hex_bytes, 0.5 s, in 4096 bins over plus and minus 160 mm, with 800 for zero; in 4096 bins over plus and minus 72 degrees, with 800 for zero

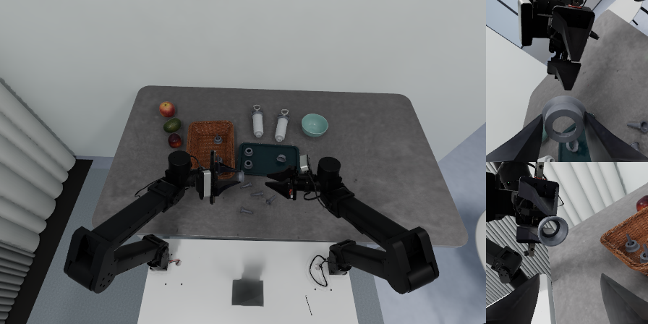R 93 736 399, -98 12 14, 19 49 85, 48. L -14 718 402, 98 16 13, -5 77 -64, 31. Camera 953, 1 84 54, 100 -1 0

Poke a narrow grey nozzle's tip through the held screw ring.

6DFA2298565A5B47217445328684866224785F5FFF
